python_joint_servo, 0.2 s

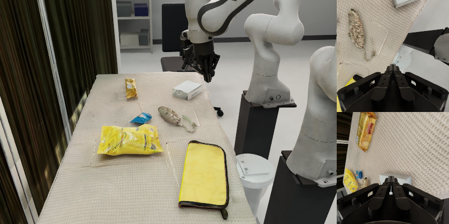R joints 41 -37 -92 -161 5 157 -54, 351 -419 106, 44 45 -78, -57 -53 -63, 1. L joints -11 -9 -31 -140 -17 124 -14, 302 -61 201, -20 -4 -98, -86 -47 19, 1. Camera 507 967 641, -4 -87 -50, -100 5 0
right.servo_j([0.710, -0.637, -1.604, -2.811, 0.093, 2.747, -0.942])
right.gripper.move(0.001)
left.servo_j([-0.185, -0.163, -0.535, -2.450, -0.293, 2.160, -0.241])
left.gripper.move(0.001)

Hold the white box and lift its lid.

right.servo_j([0.815, -0.711, -1.748, -2.741, 0.077, 2.701, -1.058])
right.gripper.move(0.000)
left.servo_j([-0.200, -0.018, -0.579, -2.364, -0.268, 2.207, -0.388])
left.gripper.move(0.000)
